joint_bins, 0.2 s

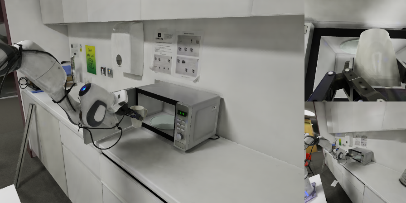R joints 16 14 -17 -129 -12 198 14, 718 17 151, 82 1 -58, -2 100 -1, 67. Camera 89 -783 571, 64 70 -31, 74 -67 2

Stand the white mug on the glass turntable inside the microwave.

120 137 135 139 125 127 130 80
